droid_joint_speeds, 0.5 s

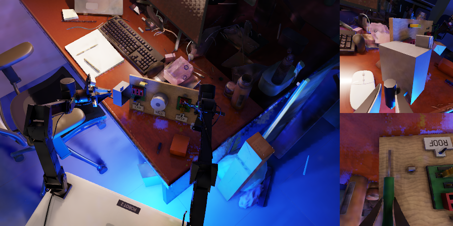R joints 17 126 127 -61 5 -168, 526 -166 144, 47 7 -88, -7 100 4, 15. L joints 19 108 58 27 69 7, 458 288 126, 62 -77 -18, -72 -64 27, 20. Camera -153 -269 1244, 47 19 -86, 37 -93 0

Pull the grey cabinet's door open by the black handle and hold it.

[-0.01, 0.12, 0.18, -0.05, -0.01, -0.01, 1.00, 0.00, 0.00, 0.00, 0.00, 0.00, 0.00, 0.78]
